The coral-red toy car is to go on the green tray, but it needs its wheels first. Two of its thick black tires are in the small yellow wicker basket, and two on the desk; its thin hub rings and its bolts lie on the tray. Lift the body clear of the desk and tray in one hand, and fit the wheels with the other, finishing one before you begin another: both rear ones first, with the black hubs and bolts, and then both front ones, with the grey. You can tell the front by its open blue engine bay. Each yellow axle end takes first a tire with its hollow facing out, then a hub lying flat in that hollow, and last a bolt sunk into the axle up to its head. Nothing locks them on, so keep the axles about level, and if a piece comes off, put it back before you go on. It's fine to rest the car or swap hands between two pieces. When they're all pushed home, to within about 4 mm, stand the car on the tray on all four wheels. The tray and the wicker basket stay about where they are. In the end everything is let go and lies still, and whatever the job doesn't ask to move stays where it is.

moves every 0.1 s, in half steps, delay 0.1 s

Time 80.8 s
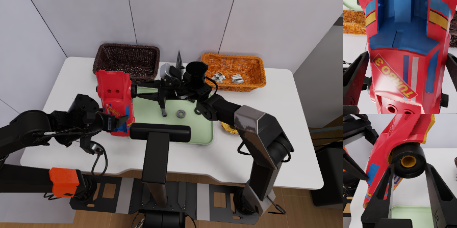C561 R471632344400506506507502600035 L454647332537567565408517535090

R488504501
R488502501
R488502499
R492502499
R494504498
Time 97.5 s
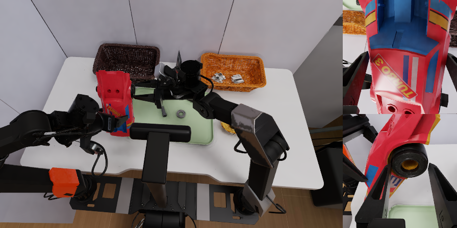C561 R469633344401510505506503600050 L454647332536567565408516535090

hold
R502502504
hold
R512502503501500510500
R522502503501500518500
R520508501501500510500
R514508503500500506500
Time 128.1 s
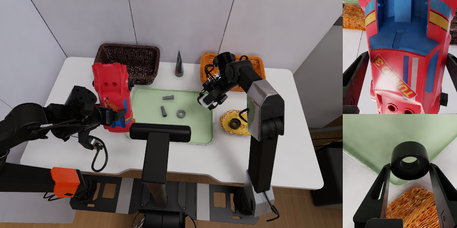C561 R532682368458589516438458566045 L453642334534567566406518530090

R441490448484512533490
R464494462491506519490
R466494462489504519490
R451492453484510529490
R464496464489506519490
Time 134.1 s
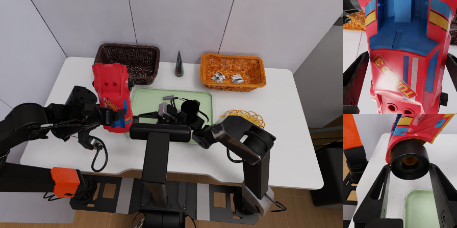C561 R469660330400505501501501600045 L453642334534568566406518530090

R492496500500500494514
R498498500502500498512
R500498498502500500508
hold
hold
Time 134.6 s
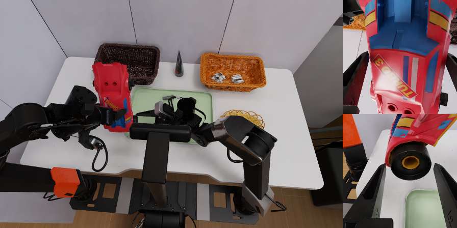C561 R467661330400508501501502600055 L453642334534567566406518530090

hold
R514498499
R524500501
R522500503
R518498505
R516498503
R512498503500500500479
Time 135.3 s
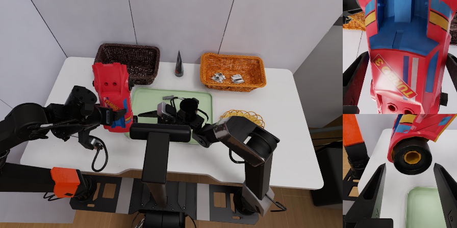C561 R470661330400508500501501600055 L453642334534567566406518530090

R508498503500500500479
R506498502500500500489
R504500504
R504500504
R504500502
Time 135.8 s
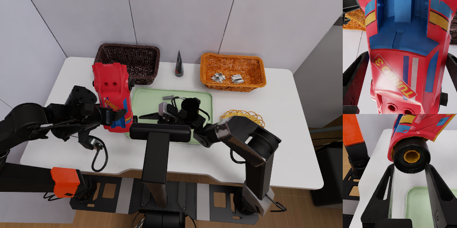C561 R471660330400508500500501600035 L453642334534567566406518530090

R496500500
R488500499
R486500499
R484498501
R482498499
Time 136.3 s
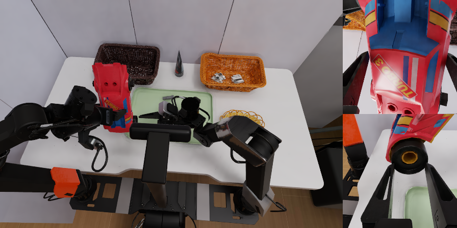C561 R470660330400508501501501600035 L453642334534567566406518530090

R482500499
R484502499
R488502499
R492504499
R494502498
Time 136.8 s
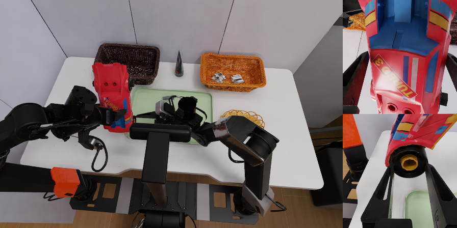C561 R468660330400508501501501600035 L453642334534567566406518530090

R496502498
R496502498
R496502498
R496502498
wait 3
R506498502
R514498501
R528500500
R538502500502498498500
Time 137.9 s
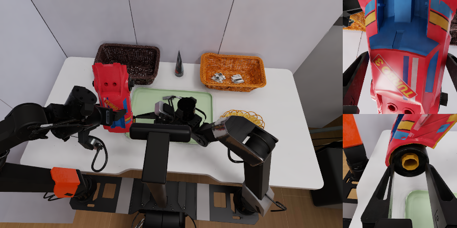C561 R468661329400508500500502600035 L453642334534567566406518530090

R538506506511496491519
R533512508517494485519
R525520508519490479510
R521520511525488476500
R519522511525488476500
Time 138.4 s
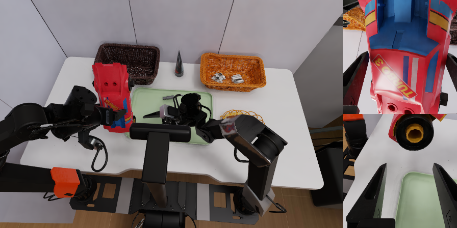C561 R475666330403522495492488599053 L453642334534567566406518530090

R519524513523488477500
R521524513520486475500
R523524515520486475500
R523522517520488475500
R525528518520488475500
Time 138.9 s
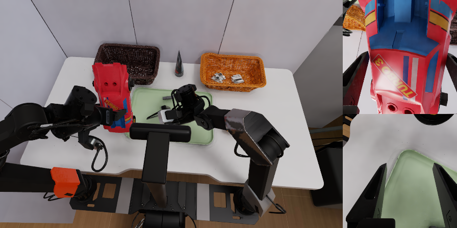C561 R480673332412547490472468590053 L453642334534567566406518530090

R527526518520486475500
R527526520520486473500
R529524520520486475500
R529524520518484475500
R533524520518484475500
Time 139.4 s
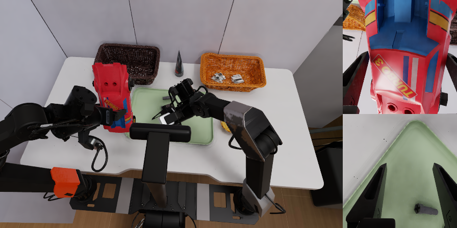C561 R486680335427568489450459576053 L453642334534567566406518530090

R531520522518484475500
R533520522516482473500
R534518524516482475500
R534518526516482475500
R534518526516482473500
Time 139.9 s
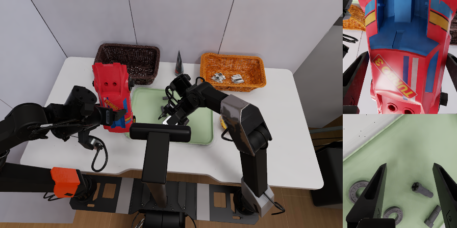C561 R494684340447584492428460557053 L453642334534567566406518530090

R532514526516482473500
R532514524516482475500
R532512524516482475500
R532510526514480473500
R530508528514480473500
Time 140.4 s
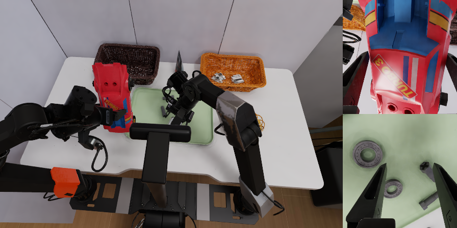C561 R502687346469595499411472536053 L453642334534567566406518530090

R530510530514480473500
R530510528512480473500
R528508528510482475500
R517508519507488484500
R513508515505490488500
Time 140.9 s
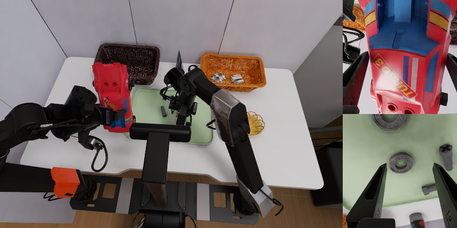C561 R509688353489599508402488519053 L453642334534567566406518530090

R517508515505490486500
R515506515505492488500
R513506513505492490500
R508504507502496494500
R504506506502498496500
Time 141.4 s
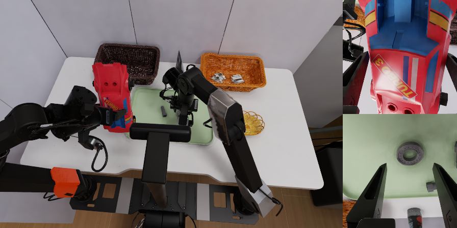C561 R512689356498599512401497511053 L453642334534567566406518530090

R504510508502496496500
R505512510502494494500
R504512506
R502508502
hold
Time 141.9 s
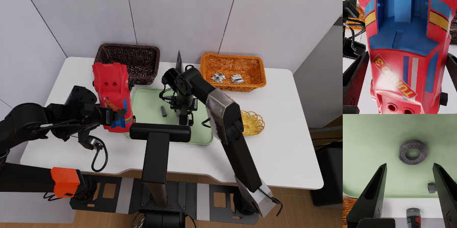C561 R513691358501599514400500508053 L453642334534567566406518530090

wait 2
R502512504
R500522508
R502518506
R500518504
R498518506
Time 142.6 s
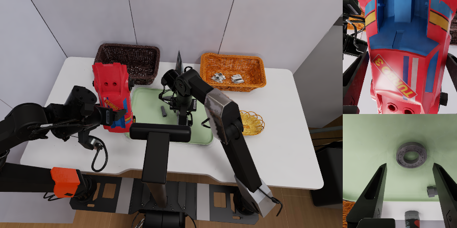C561 R512694359501599514400500508053 L453642334534567566406518530090

R498520504
R500518504
R500514504
R500514504
R500516504
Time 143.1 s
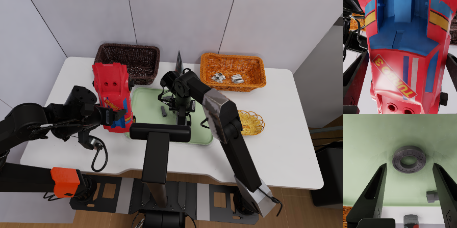C561 R511697360501599514400500508053 L453642334534567566406518530090

R502512502
R502508500
hold
hold
hold
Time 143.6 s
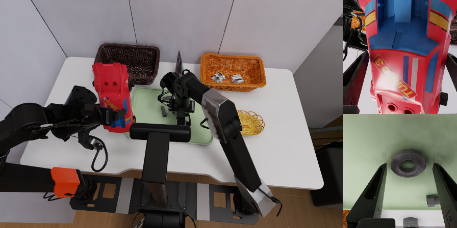C561 R511699360501599514400500507053 L453642334534567566406518530090

hold
R502500500500500500474
R502500500500500500474
R500498500500500500486
R500500500500500500489
R500498500500500500489
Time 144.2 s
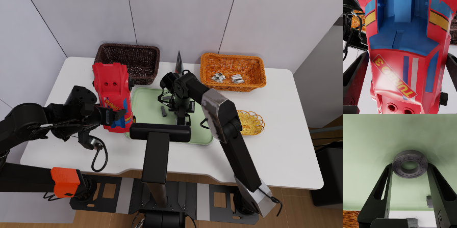C561 R511699360501599514400500507040 L453642334534567566406518530090

R500498500500500500489
R502490500
R504484498
R502472496
R501466492
R501466492
R504472494
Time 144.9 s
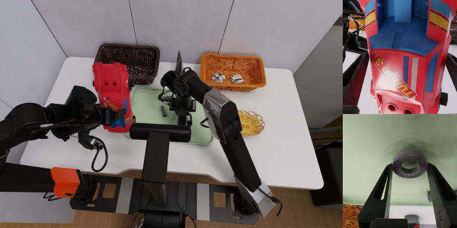C561 R512694358502599512400501507040 L453642334534567566406518530090

R502480498
R500490500
R500496500
hold
R500496500
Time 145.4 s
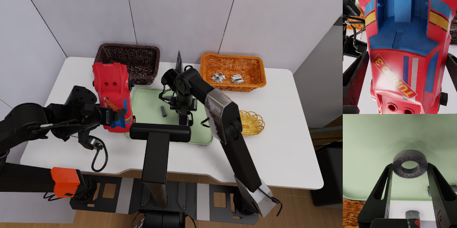C561 R513692358502599513400501507040 L453642334534567566406518530090

hold
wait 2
R496496498499506508490
R490494495495512514490
R483488485491516523490
R481484483490520527490
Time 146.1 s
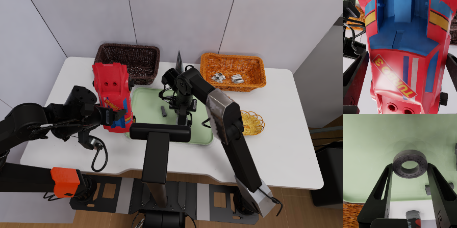C561 R510691356493599510401492514040 L453642334534567566406518530090

R483480483488522529490
R481478483488522531490
R483478483488522531490
R483478481486522529490
R483478481486520529490
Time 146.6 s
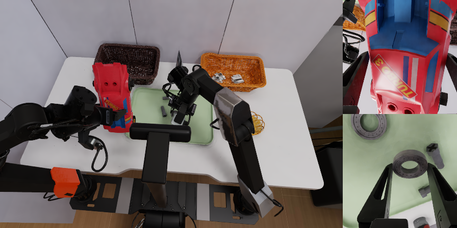C561 R504686351469595501412470536040 L453642334534567566406518530090

R481480481486520529490
R481480481484522529490
R481478481484520529490
R481478483484520529490
R481478483482520529490
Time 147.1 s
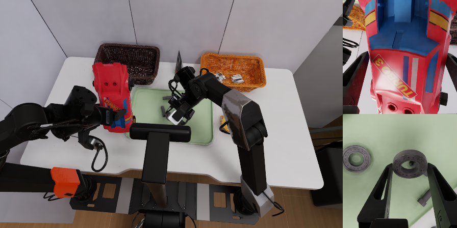C561 R498682347447585496428458555040 L453642334534567566406518530090

R479478483482518527490
R479478481482518527490
R477476479480518527490
R477476477480516527490
R475476480480516527490
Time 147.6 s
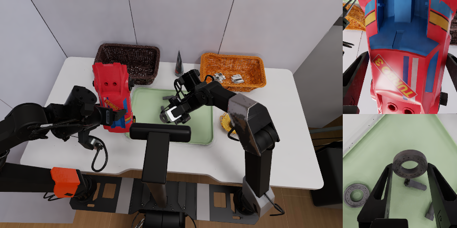C561 R491676343426567493453455576040 L453642334534567566406518530090

R477476477478514527490
R477476477478512527490
R477476477478512527490
R474474476478510527490
R476474475478510527490
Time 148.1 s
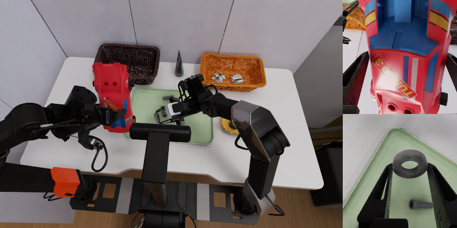C561 R485670339411545493476466591040 L453642334534567566406518530090

R476474475478510527490
R478476473478508527490
R478478473478506527490
R480480475476506528490
R480482475476506528490
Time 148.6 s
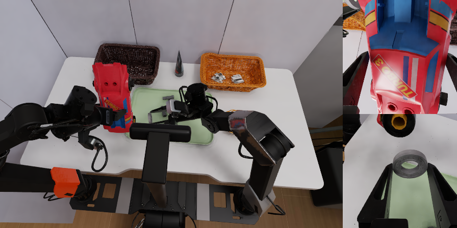C561 R480662335402519496493484598040 L453642334534567566406518530090

R480484475476506526490
R481494481479504517490
R481504487487502511490
R481504491489502509490
R486508493492500504490
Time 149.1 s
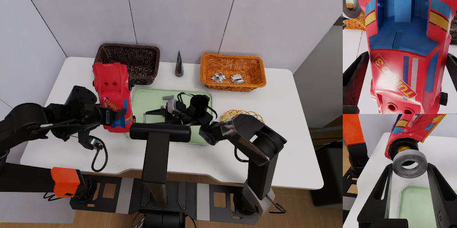C561 R476657331400503498498497600040 L453642334534567566406518530090

R488510495
R486510497496500500490
R482508497
R484508497
R490506499
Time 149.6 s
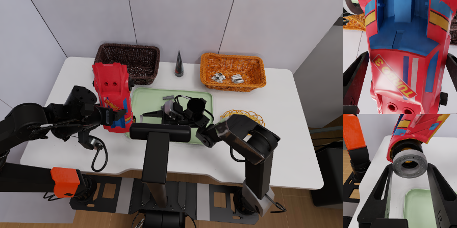C561 R473659331400501499499501600040 L453642334534567566406518530090

R494502500
R496502500
hold
R496502500
R496502498
R498502498
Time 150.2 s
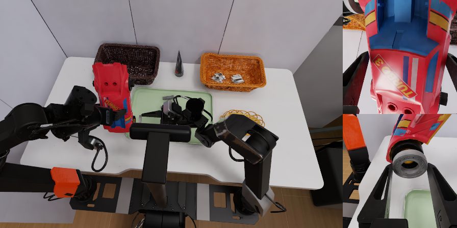C561 R472659331400501499499501600040 L453642334534567566406518530090

hold
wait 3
R494502498498502500490
R488504497498504500490
R486504495
R488504497
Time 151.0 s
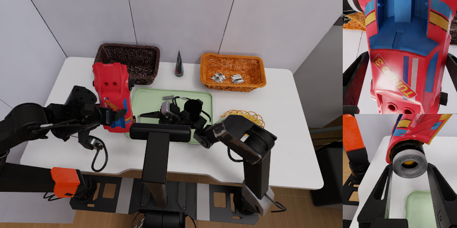C561 R471660330400502500500502600040 L453642334534567566406518530090

R490502501
R490500503
R494500500
R496502500
R498498500
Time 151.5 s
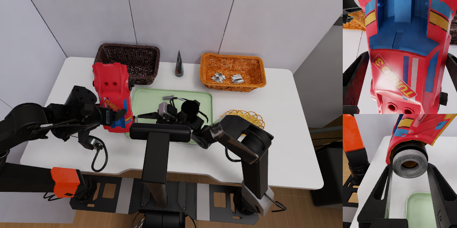C561 R469660330400501500500502600040 L453642334534567566406518530090

R498496500
R496492500
R496492500
R496496500
R496500500
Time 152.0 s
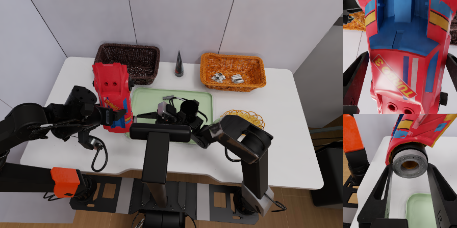C561 R468660330400502500500502600040 L453642334534567566406518530090

R496500500500500494490
R496498500499500488490
R498494498501500486490
R498492498501500486490
R498492498501500492490
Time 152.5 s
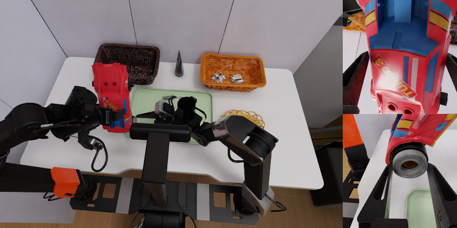C561 R468660330400510500501503600040 L453642334533568566406517529090

R498492498
R498492496
R498494496
R498494496
R498496496
R498496496
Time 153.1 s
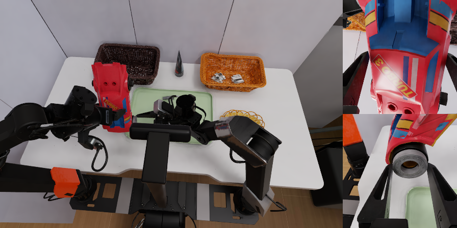C561 R468660331401513501501503600040 L452642334533567566406517529090

R498496498
R498498498
hold
hold
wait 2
R506498498501500514490
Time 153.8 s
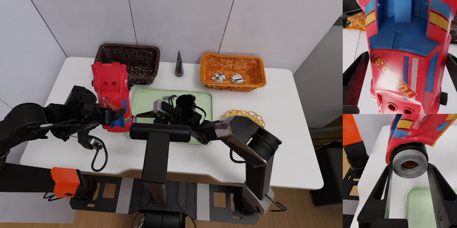C561 R468660330401513501501503600040 L452642334533567566406517529090

R512498499502500526490
R510508505501500516490 L498504498
R507514510 L494508498
R507514510 L494506500
R506510504 L494504500
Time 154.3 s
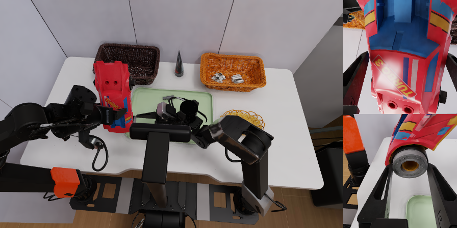C561 R468659330400501500500501600040 L454641334535567566406519530090

R504504504 L494504498
R504498502 L496504498
R504500506 L496504500
R505502512
R503504514
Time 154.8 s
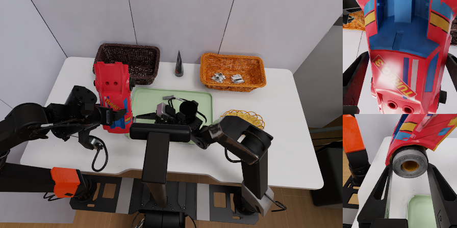C561 R468660329400502500500501600040 L453642334534567565406519530090

R503506516
R503504512498502494490
R502502508497502488490
R504500506499502484490
R504498506499502484490 L502494500
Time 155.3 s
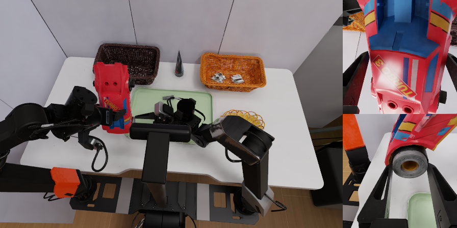C561 R467660329400508499499502600040 L453643334533568566406517529090

R504498506497502490490 L502494500
R504496506 L502496502
R504500506 L502496502
R504500506 L502496500
R504500506
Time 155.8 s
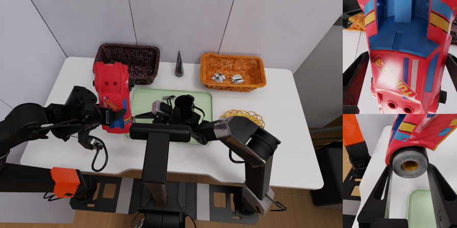C561 R467660329401512499500503600040 L453642334533567566406518529090

R504502506
R504502506
R504502506
R504502506
R502502504
R502502502
hold
R500502500500500500514
R500502500500500500513
R500502500500500500508
L498504498
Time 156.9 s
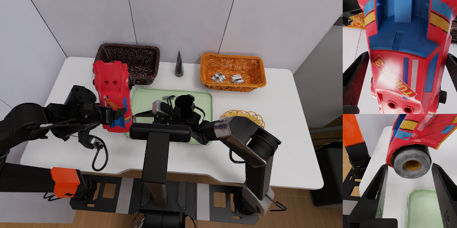C561 R467660329401512499500503600051 L453641335534566567406518529090

L498506498
L498506498
R510502501499502512500 L498504500
R520502503496502524500 L498504500
R518514503495502514500
R510524503494502504500
R508510501495502508500
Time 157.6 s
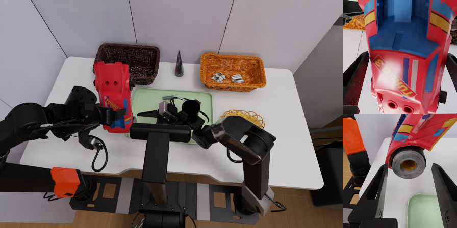C561 R469659329400500500500504600051 L453642334534567566406518530090

R506506502496500506480
R504512504498500500480
R502508502498500498489
R502504502
R502504502
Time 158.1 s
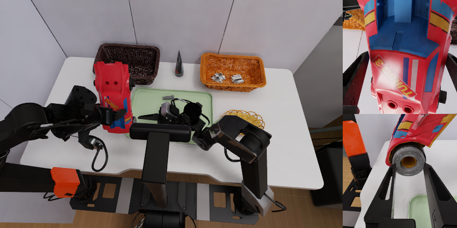C561 R470659329400497501500505600031 L453642334534567566406518530090

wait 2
R494500500
R488500499
R488498499
R486496501
R484496499
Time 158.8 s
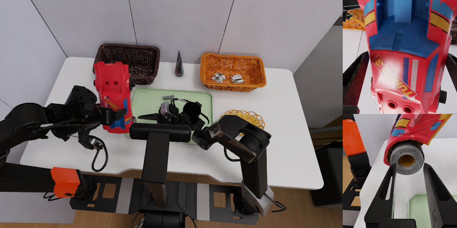C561 R469660330400498501501505600031 L453642334534567566406518530090

R484498497
R484500497
R490500499
R492498499
R494498498
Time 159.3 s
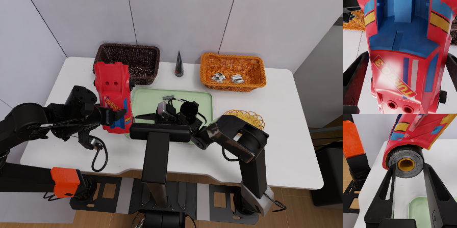C561 R467660330400498501501506600031 L453642334534567566406518530090

R496498498
R496498498
R496498498
R496498498
R496498498
R498498498
hold
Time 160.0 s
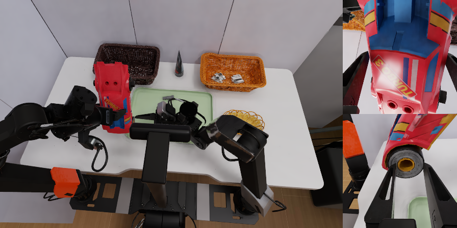C561 R467660330400498501501506600031 L453642334533567566406518530090

R498498498
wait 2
R506498498
R514496497
R528500500500502500500
R540502504500504498500
R545512511496512494500
R548516523493522490500 L496502498
R544522525491530487500 L496504498
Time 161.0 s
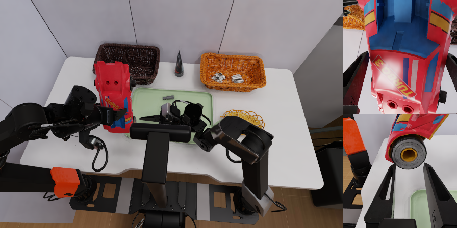C561 R473662330400501507507508599031 L453642334534567566406519530090

R538522526489536485500
R532522526489536485500
R528522526491534485500
R522522525491534485500
R520522527489534487500
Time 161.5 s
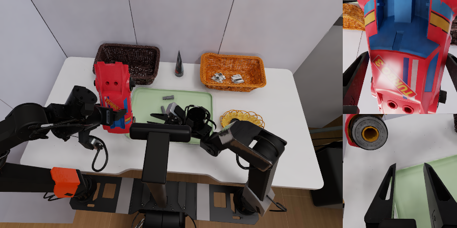C561 R479667338407515535537512592031 L453642334534567566406518530090

R518522527489534487500
R516524529489534485500
R516524527491534487500
R518526527491534487500
R519530523491534487500
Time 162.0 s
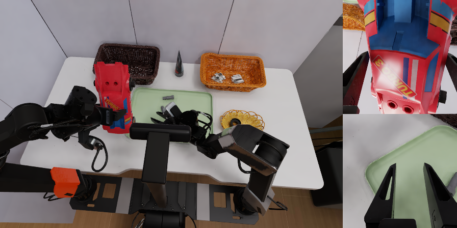C561 R483674345425530559565513575031 L453642334534567566406518530090

R521530523491534487500
R523532523491534487500
R527534522491536485500
R527536520491536485500
R525534518491532485500
